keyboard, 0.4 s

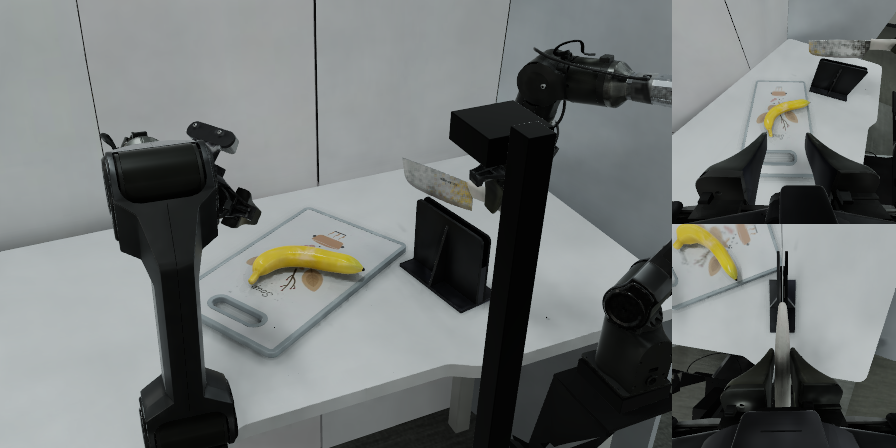R 237 603 1054, -14 97 22, 83 0 56, 18. L -137 602 1027, 45 65 61, 81 0 -59, 49. Camera 800, 0 52 85, 100 0 0

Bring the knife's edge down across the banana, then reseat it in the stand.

R> f31 k1 x18
